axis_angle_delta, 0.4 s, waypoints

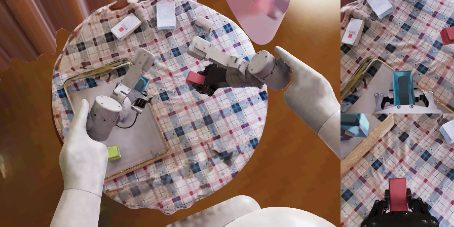R 493 -167 80, 41 42 -81, 71 -71 -1, 31. L 529 -3 93, 41 -43 -81, -79 -61 -7, 32. Camera 129 75 1264, 25 -11 -96, -39 -92 0

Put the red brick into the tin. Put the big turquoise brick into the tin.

right position: -3.4 11.2 0.3; rotation: -0.02 -0.01 1.00 24.5; gripper: 0.0
left position: 4.1 9.1 -0.9; rotation: 0.02 -0.01 1.00 7.2; gripper: 0.0
